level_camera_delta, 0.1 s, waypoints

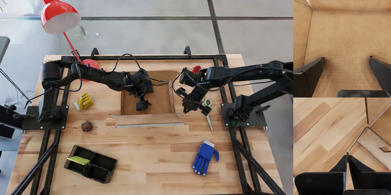R 200 764 265, -30 87 -39, -73 5 68, 3. L 22 820 364, 58 81 3, 5 0 -100, 75. Camera 834, 1 92 40, 100 -1 0

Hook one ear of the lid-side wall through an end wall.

R500500500500499500497 L496508498500500504501
